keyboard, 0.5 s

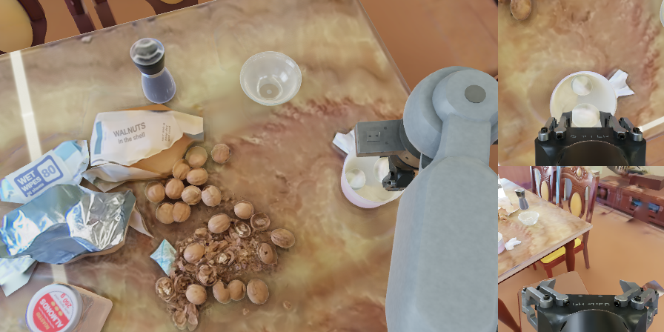R 768 463 502, -71 60 36, 44 -1 90, 102. L 243 671 265, 8 98 19, -2 -19 98, 44. Camera 757, 1 93 37, 100 -1 0

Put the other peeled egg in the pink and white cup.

L> d4 f42 w8 z14
